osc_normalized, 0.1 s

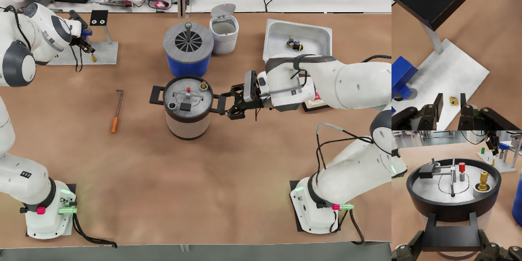R 321 -153 190, 14 84 -53, 99 -16 0, 77. L 675 429 100, 27 -32 -91, -76 -65 0, 29. Camera -288 -23 1250, 42 -2 -91, -2 -100 2

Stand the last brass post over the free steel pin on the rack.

[0.000, 0.000, 0.000, 0.000, 0.000, 0.000, 0.14, -0.057, -0.054, 0.114, 0.014, 0.002, -0.015, 0.36]
